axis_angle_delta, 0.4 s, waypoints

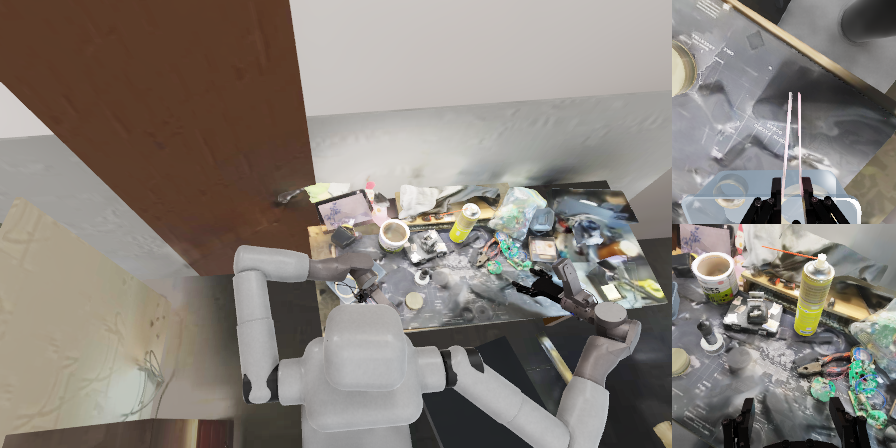R 263 -557 257, 71 37 -60, 48 -88 2, 70. L 291 -68 88, -2 -9 -100, -55 83 -6, 18. Camera -94 43 1344, 49 -1 -87, -7 -100 -2

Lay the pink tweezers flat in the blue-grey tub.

left position: 3.1 0.0 1.0; rotation: -0.25 -0.05 -0.97 27.1; gripper: 1.1
